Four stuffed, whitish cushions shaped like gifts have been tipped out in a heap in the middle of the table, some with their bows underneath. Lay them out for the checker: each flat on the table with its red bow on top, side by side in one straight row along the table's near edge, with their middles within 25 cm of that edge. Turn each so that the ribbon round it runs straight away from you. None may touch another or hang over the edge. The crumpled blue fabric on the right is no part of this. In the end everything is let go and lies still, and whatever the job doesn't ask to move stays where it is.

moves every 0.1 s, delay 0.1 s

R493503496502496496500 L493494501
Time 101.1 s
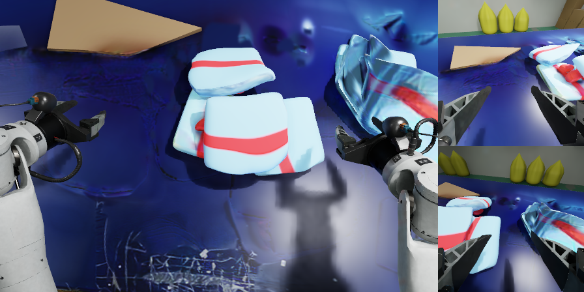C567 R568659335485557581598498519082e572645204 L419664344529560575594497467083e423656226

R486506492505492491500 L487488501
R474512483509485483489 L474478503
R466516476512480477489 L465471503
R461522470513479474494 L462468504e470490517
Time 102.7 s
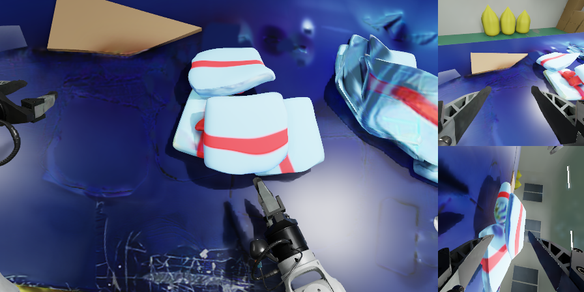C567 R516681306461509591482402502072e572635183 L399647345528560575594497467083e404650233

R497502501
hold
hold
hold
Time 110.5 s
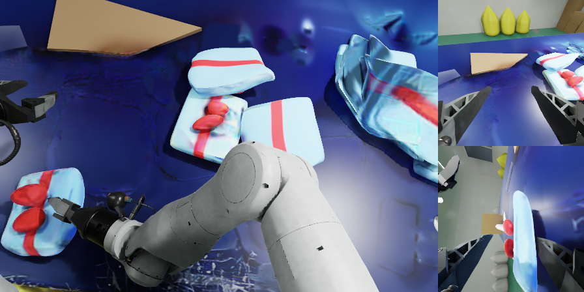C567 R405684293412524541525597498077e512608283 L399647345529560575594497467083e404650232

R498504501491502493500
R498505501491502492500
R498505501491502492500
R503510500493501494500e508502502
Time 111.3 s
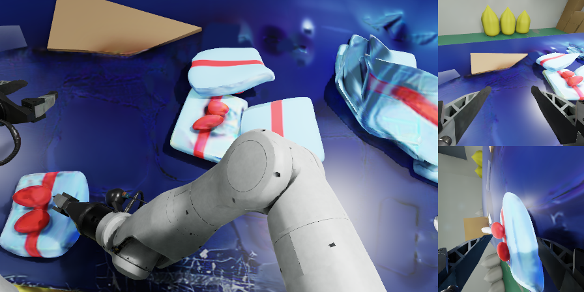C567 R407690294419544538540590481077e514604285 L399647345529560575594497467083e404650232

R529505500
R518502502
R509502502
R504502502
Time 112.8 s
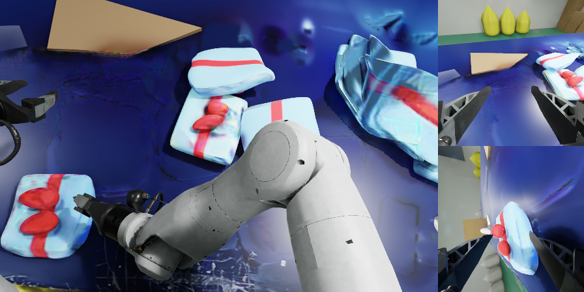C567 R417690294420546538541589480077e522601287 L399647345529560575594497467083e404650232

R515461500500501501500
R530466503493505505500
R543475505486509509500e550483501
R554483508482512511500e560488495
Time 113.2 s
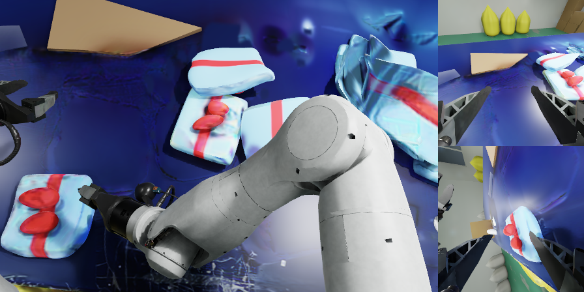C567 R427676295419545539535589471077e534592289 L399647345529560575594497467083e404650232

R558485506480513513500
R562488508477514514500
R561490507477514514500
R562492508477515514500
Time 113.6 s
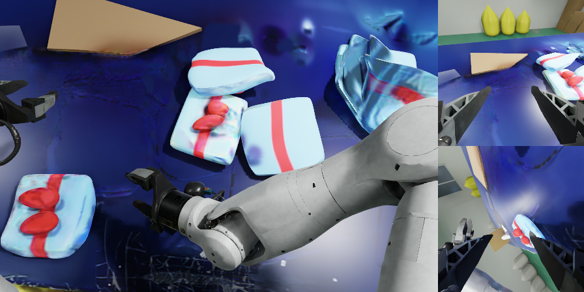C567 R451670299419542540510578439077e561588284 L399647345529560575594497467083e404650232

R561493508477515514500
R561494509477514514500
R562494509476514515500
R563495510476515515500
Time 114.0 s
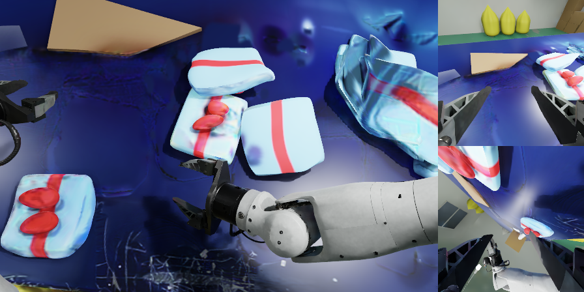C567 R476667302418540541482549415077e585584268 L399647345529560575594497467083e404650232

R563496512477515515500
R562497513477515515500e529501445
R563497513477515515500e523504446
R563497513477514516500
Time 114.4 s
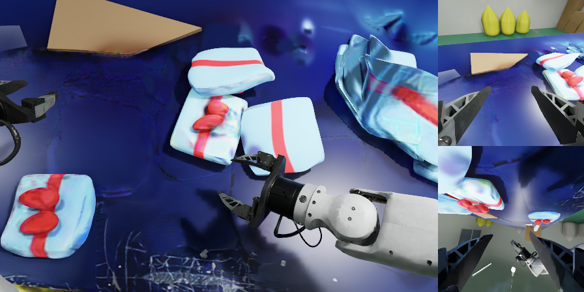C567 R500666306418538543457508410077e599582247 L399647345529560575594497467083e404650232

R563498513477514516500
R564499514476514516500
R563499513475514516500
R563500515476514516500e502507484
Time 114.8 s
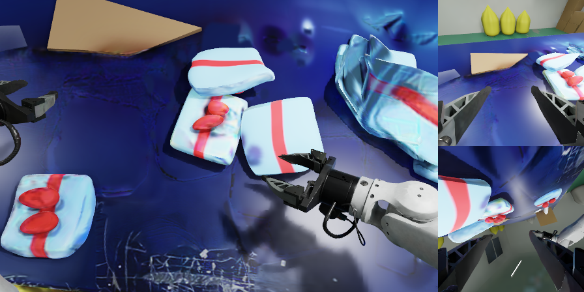C567 R525664311418535545444463426077e604584233 L399647345529560575594497467083e404650232

R562501514476513516500
R559516514477512515500
R554529514478511514500
R542540510480507511500
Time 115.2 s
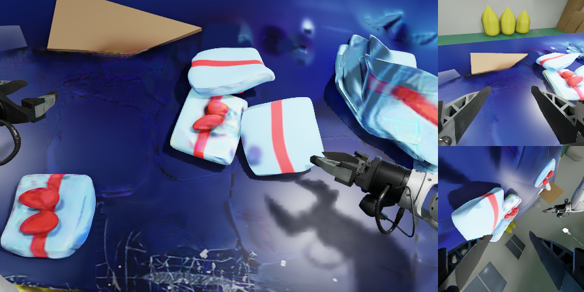C567 R549666318418531549447427457077e603586234 L399647345529560575594497467083e404650232

R536542509483506509500
R524535507487504506500e488527528
R515527505491502504500
R506513503496501502500
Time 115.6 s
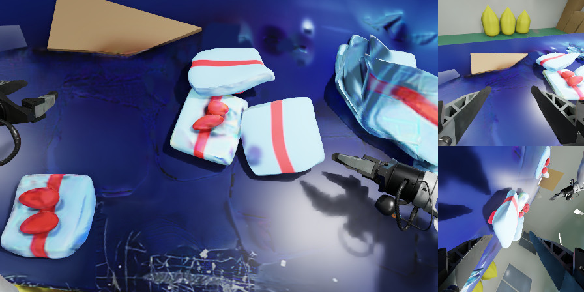C567 R563679322419531549455413479077e599594247 L399647345529560575594497467083e404650232

R500507500
R498502500
R497502500
R497502500
R497502500
R497501500
R498501501
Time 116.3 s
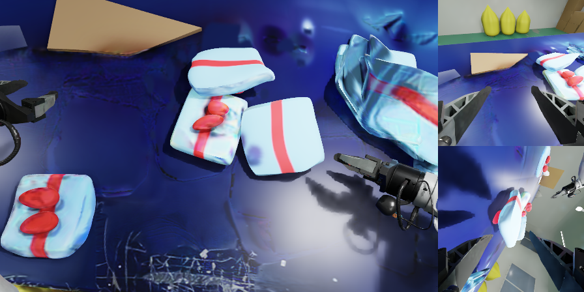C567 R564681322419531549455413481077e598596249 L399647345529560575594497467083e404650232

hold
hold
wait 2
R494503505500500501500
R487506509500501502500
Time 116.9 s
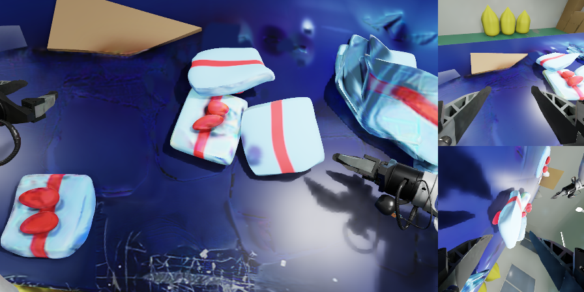C567 R563682323419531549455413481077e597597250 L399647345529560575594497467083e404650232

R480509513
R477511514
R474510516
R475509515
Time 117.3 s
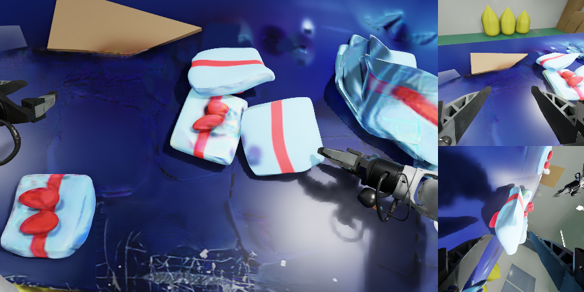C567 R555685328419530549456412481077e594600254 L399647345529560575594497467083e404650232

R479507512
R484506510
R491504505500500501460
R497502502500500501460
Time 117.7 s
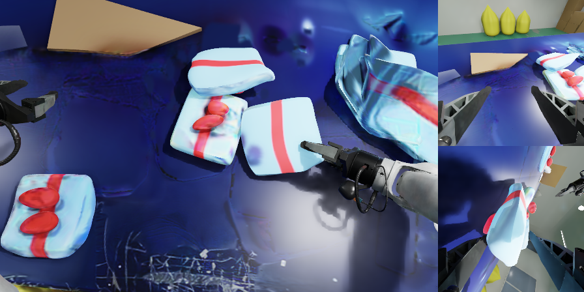C567 R547688333418530549457412481071e591602258 L399647345529560575594497467083e404650232

R501501500500500500460
R501500500500500500460
R501500500500500500460
R501500500500500500460
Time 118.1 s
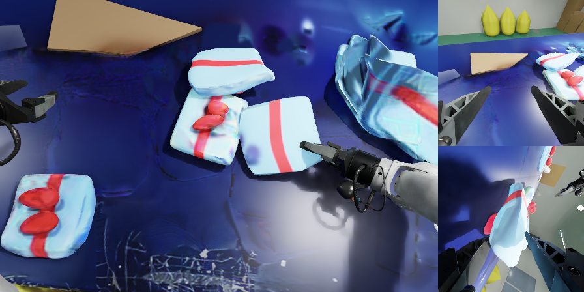C567 R547688333418529549457412481061e591602259 L399647345529560575594497467083e404650232

R501489500
R500478500
R504472501e515481482
R504473500e514484481
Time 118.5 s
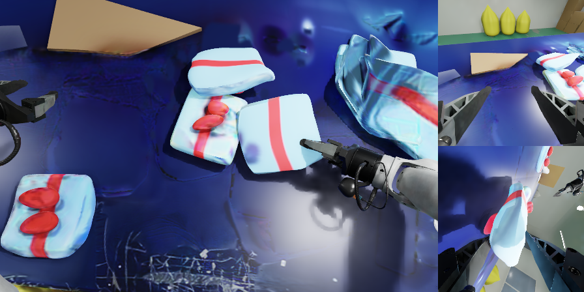C567 R546684333418530548457412481061e592599257 L399647345529560575594497467083e404650232

R503481502
R502491502
R503498500
R503499500
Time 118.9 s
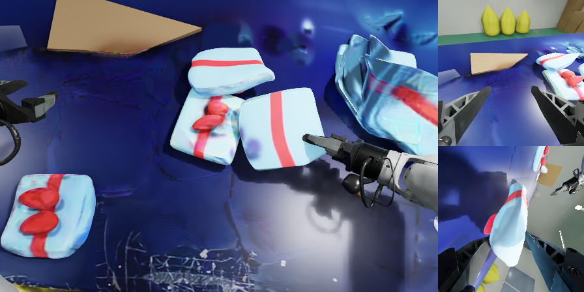C567 R546678333418529549457412481061e595596254 L399647345529560575594497467083e404650232

R503499500
R503499500
R502499500
hold
hold
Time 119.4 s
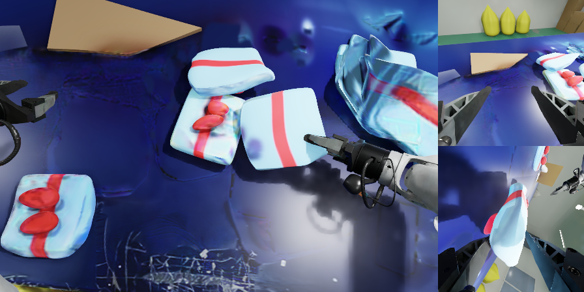C567 R547678333418529549457412481061e596595253 L399647345529560575594497467083e404650232

hold
R493491501497500502490
R485482502494500504490
R472466504488500508490
R463456505482500511490
R454455504476500515490
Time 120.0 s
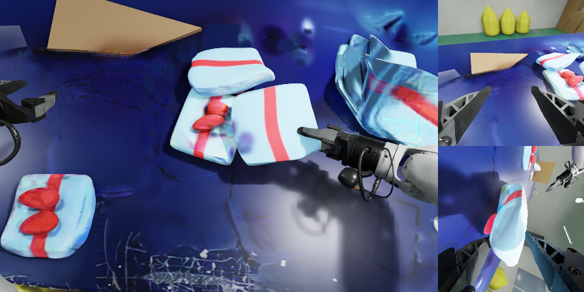C567 R539669333416530545464407496061e597590252 L399647345529560575594497467083e404650232

R450461501471500517490
R448469497466498516490
R446472495464497516490e489488520
R449475493463497514490e486485523
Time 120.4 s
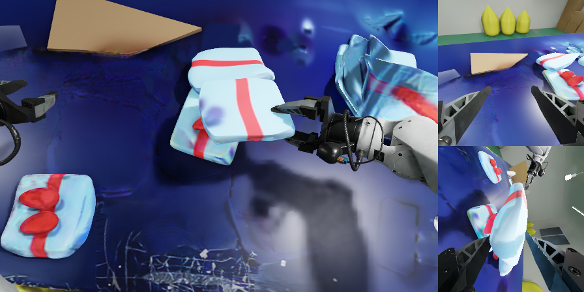C567 R520654333410529532487410542061e595583255 L399647345529560575594497467083e404650232

R451477490460497514490
R450482487456497512490
R448487484451496511490e474485532
R446497479445496510490e475501529
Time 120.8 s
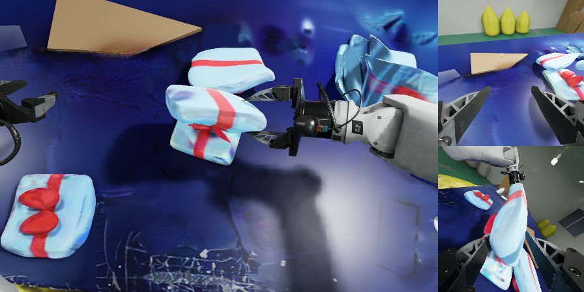C567 R504647331405527518499441580061e588578264 L399647345529560575594497467083e404650232

R443503476440495511490e475514530
R442510470438494510490e473522531
R444513469439494508490e471528529
R451517470445494503490
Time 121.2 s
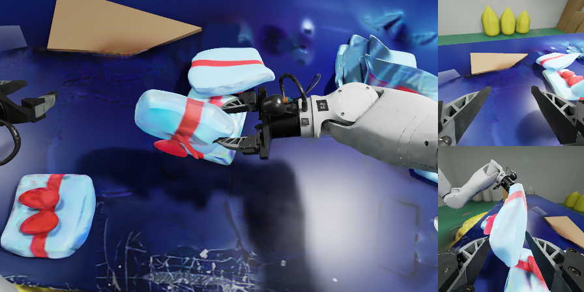C567 R487649323403525496499510600061e580581273 L399647345529560575594497467083e404650232

R461521474453495499490
R467525474456495496490
R469528471456495494490e474531513
R473532468457494492490e475534509
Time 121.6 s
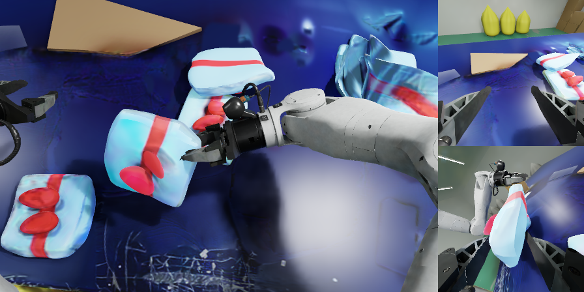C567 R473658312405519475497573568061e568591281 L399647345529560575594497467083e404650232

R475532466459494492490
R481536465464495491490
R488540465468495491490
R494535473478496493490
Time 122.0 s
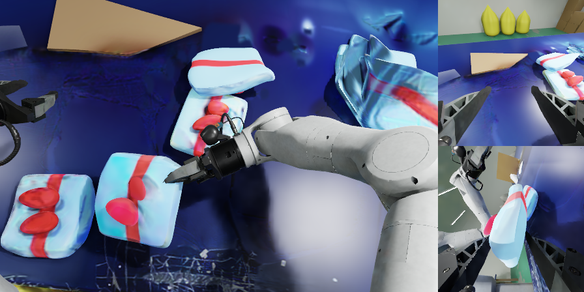C567 R465672299410514459507598518061e558603283 L399647345529560575594497467083e404650232

R495528481487497496490e488527495
R497521490494498499490e491524493
R495518495
R495510498
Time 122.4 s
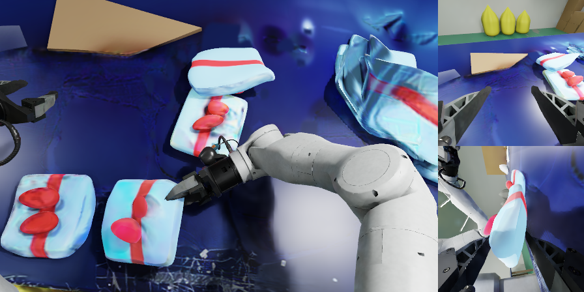C567 R465683293412512454513599502061e553613282 L399647345529560575594497467083e404650232

R496503497
R497499497
R496499497
R496499497
R497500497
R497500498
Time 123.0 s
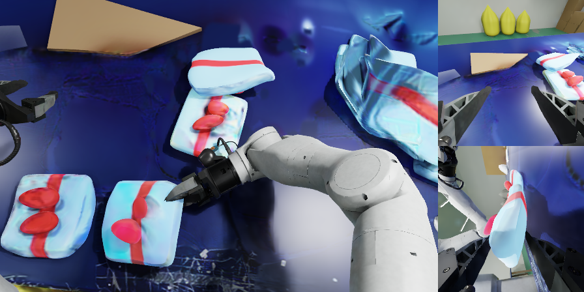C567 R465685292412512454513599502061e551615281 L399647345529560575594497467083e404650232

R498500498
hold
hold
hold
R499500499501500497521
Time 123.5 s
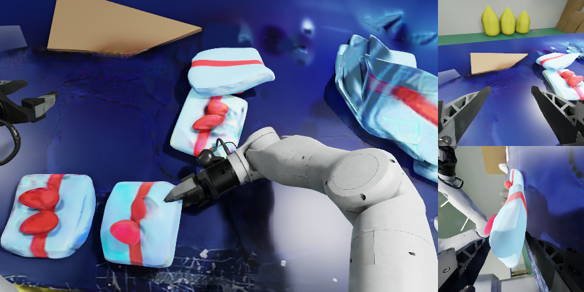C567 R464685292412512454513599501061e551615282 L399647345529560575594497467083e404650232

R498499499502500495521
R500497501503501495516
R502499502504501494500
R501499501504501493500
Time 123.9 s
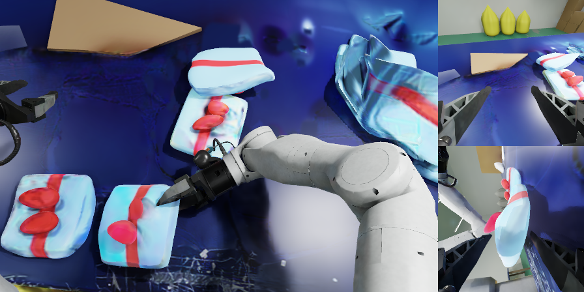C567 R463685291413519454519598505081e553612283 L399647345529560575594497467083e404650232

R500498502505501493500
R501499502506500493500
R501501502506500492500
R501502501506500491500
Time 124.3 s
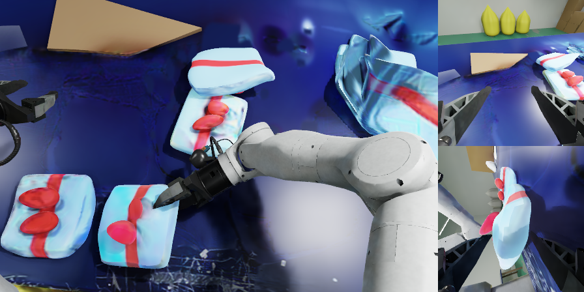C567 R462686290416532455530595512081e556605284 L399647345529560575594497467083e404650232

R502502501507500491500
R509502505505500493500
R517503508503500496500
R524512512502501497500
